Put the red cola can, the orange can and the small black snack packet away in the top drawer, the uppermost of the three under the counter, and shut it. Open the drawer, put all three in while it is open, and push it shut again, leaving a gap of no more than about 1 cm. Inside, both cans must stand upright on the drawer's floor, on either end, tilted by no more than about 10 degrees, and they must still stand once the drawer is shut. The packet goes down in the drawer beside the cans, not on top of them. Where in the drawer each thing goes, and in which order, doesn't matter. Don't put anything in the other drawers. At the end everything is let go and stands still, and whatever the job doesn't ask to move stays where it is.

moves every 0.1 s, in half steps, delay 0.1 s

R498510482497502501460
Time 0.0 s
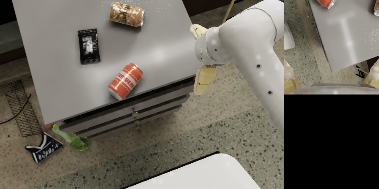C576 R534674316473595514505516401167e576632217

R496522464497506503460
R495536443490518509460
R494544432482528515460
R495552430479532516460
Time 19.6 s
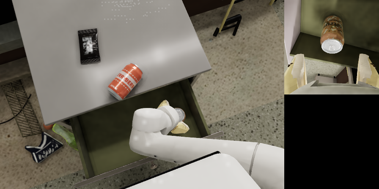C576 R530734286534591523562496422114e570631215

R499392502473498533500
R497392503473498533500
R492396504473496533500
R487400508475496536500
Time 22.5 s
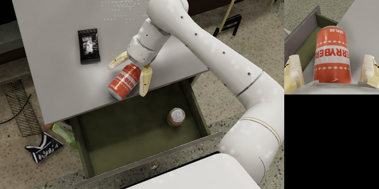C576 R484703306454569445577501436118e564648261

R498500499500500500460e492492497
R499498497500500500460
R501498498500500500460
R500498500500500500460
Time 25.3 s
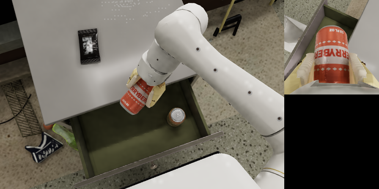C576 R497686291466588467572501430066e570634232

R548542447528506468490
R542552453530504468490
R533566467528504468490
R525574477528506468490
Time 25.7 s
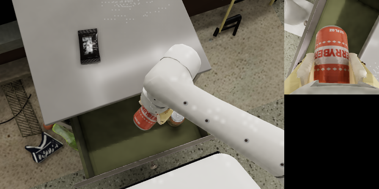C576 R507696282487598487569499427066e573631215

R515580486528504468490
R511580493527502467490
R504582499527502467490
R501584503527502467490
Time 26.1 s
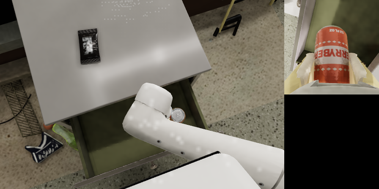C576 R510712280511599507564499423066e572630212

R499586502525502466490
R502586501525502466490
R500588500525502466490
R498588499525502466490
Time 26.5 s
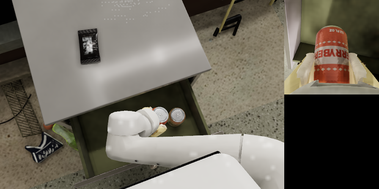C576 R512729281535590526560500420066e565631225

R496592501522500468490
R496592501520500469490
R496594499510498478490
R494594498502496488490e400524579
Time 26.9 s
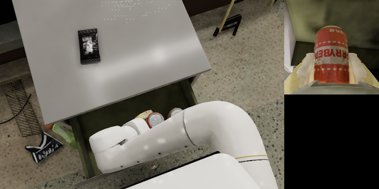C576 R512746282553575539557502418066e548636248

R499578497500496494490e416514551
R493560502502494494490
R496544501
R501534498
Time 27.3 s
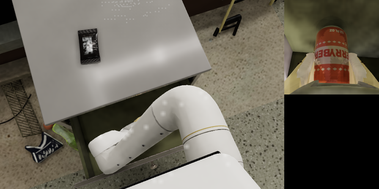C576 R512760282556572540558501418066e533640259

R503518499e477500505
R502508501e484494497
R497498503
hold
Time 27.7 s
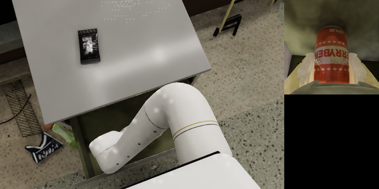C576 R512763281556572540558500419066e529641261

hold
hold
hold
R501502498500500500531
R501502498500500500531
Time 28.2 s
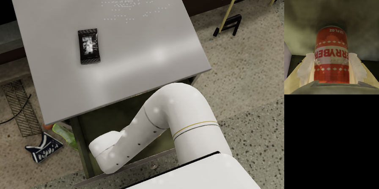C576 R512763282556572540558500419068e529641261

R500500500500500500526
R500500500500500500507
hold
hold
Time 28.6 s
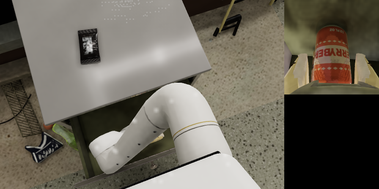C576 R512763281556572540558500419095e529640260

hold
R493482495
R488464492
R482438490
R481422489
R478402490495496507500
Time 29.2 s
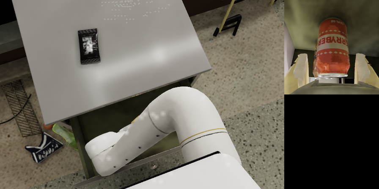C576 R510754280557572540558499419095e534638255

R481388489492490510500e591464416
R487374493489482513529
R484370498484470516529
R489370500483470517517
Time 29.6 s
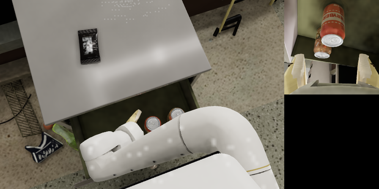C576 R506732278548578539568494427114e552632240

R492370499484472520500
R485372505484470520500
R481372512484470520500
R467384528485470518500
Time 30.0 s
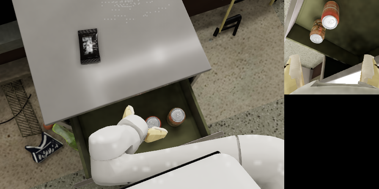C576 R503707278529588537584494446123e570632224

R453394543485468518500
R437418565486468516500e475494527
R430438579485470514500e454490545
R429464592484474509500
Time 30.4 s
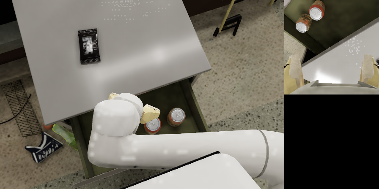C576 R492686288510594532595500469123e571632226

R425478599485474507500
R420488599485472507500
R420494601483470507500
R420504601483470507500
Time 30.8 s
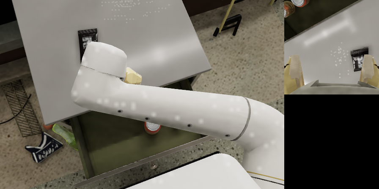C576 R477680307498597522599504490123e558632240

R417512602485472507500
R420524601485474507500
R422534600485474507500
R433556589489482502500
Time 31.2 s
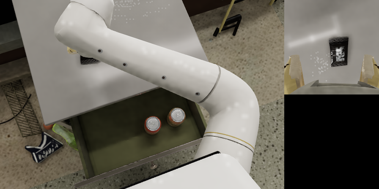C576 R461681327488599511599511511123e541637257

R444572575491490497500
R462584548492494493500
R477590528493498491500e450514522
R492576512493500489500e463504508
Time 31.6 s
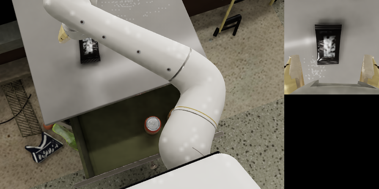C576 R452694340489599504598510518123e527643268

R495558502494500487500
R496532501496500494500
R500514500
hold
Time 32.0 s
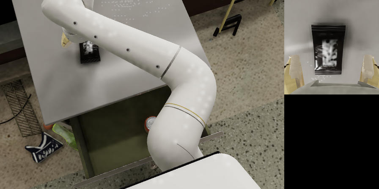C576 R451704341495600500598505517123e522644270

hold
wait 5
R501516498498500493500
R503534497494502487500
R499530497494500492460
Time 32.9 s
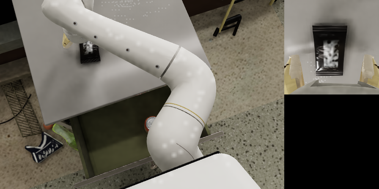C576 R452705340497600499599503517123e522645270

R498512499499500497460
R500500500500500500460
R500500500500500500460
R498500499500500500460
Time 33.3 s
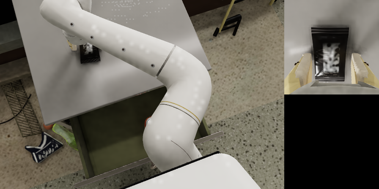C576 R452708340500600498599501516072e520646271

R498500499500500500460
R498500499500500500460
R498500499500500500460
R498500499500500500460
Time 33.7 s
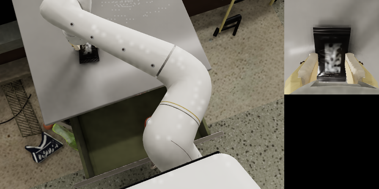C576 R452708340500600498599501516055e520646271

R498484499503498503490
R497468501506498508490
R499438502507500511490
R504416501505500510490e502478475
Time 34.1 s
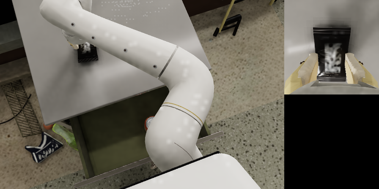C576 R451704340496600500599504517055e521644270

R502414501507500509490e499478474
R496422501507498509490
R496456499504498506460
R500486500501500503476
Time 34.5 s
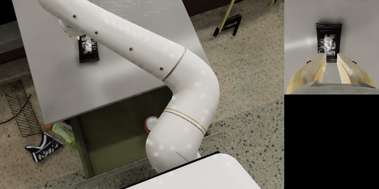C576 R451689340490599504598509517016e522641267

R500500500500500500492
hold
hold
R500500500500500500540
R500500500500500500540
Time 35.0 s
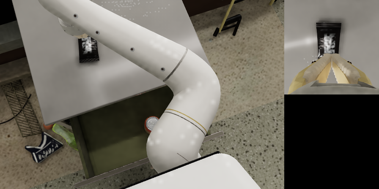C576 R451688340490599504598510517005e522641266

R500500500500500500540
R500500500500500500540
R500500500500500500540
R500500500500500500540
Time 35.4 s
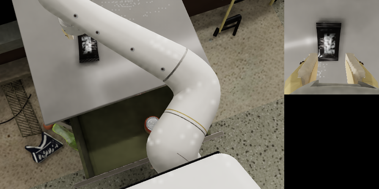C576 R451688340490599504598510517064e522641266

R500500500500500500540
R500500500500500500538
R500500500500500500523
R500500500500500500509
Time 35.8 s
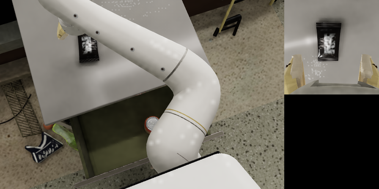C576 R451688340490599504598510517119e522641266

hold
hold
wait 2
R498516506498502495500
R493532513496502492500
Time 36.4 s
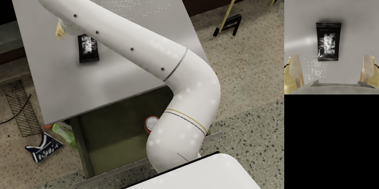C576 R451688340490599504598509517124e522641267

R492554510493502489500
R496566505491500488500
R499572502493500489500e473506503
R501572503496500492500e482500498
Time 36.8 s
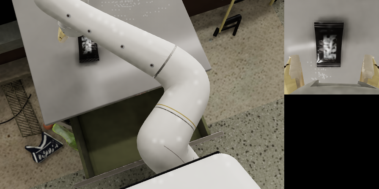C576 R450699342497600500599503516124e517644269

R501554498
R501542498497500497500
R503522499499500497460
R502510501498500499460
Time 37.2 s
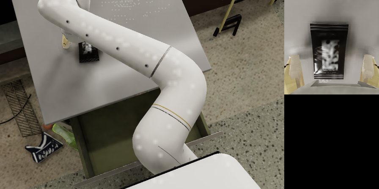C576 R450709342500600498599501516117e515644269

R502502501500500500460
R502502501500500500460
R502500501500500500460
R500500500500500500460
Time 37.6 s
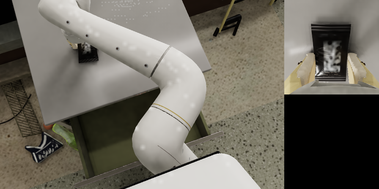C576 R450710342500600498599501516061e515644270

R502500501500500500460
R502500501500500500460
R502500501500500500460
hold
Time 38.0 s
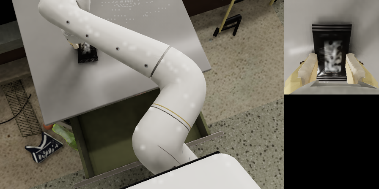C576 R450710342500600498599501516056e515644269

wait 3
R500484500
R500468500
R497438501504500506490
R496420501506500508490
R496414499506500508490
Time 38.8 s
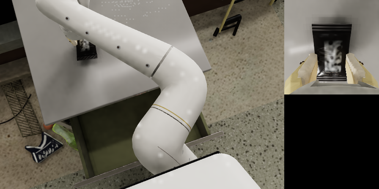C576 R451701342498600499599502515056e515644269

R496426499506498508490e497484480
R496458499504498506490e495488483
R494484498
R496498499
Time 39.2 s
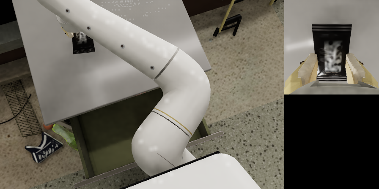C576 R450690342494600502599506516056e515641266

hold
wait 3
R504492482500502500490
R508484465499504502490
R516472442501514503490
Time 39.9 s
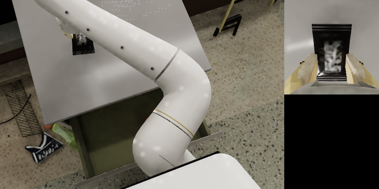C576 R451689340494600502599506515056e517640265

R520468431501522503490
R524466409500526506490
R531468394500532506490
R538472382500534506490
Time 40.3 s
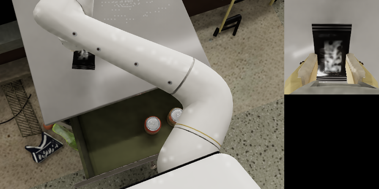C576 R455685325493600503600507495056e530635257

R540480376498536506490
R541492372498538506490
R542500375496538505490
R543512377495538502490
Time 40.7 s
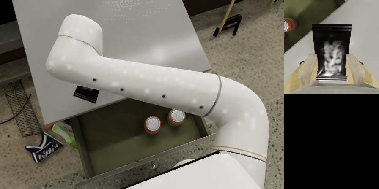C576 R463683300491600503594509466056e549633249

R545522380496538499490
R541544389498538495490
R538560399498540495490
R529588423498540495490
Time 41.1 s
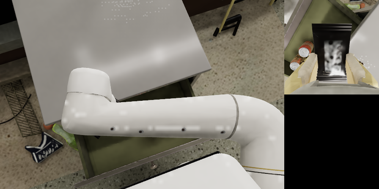C576 R471690277494600502580506440056e562634242

R522606444499540496490
R514622471497540497490e499490474
R508626488497540497490e484490484
R512634502498544495490
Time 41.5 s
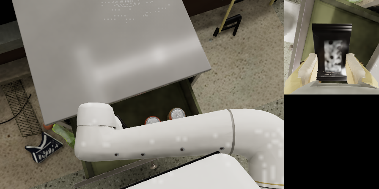C576 R473712267495600502558504419056e565633237

R508634503497542497490
R506634502497540497490
R506632502497540497490
R506630500497538497490
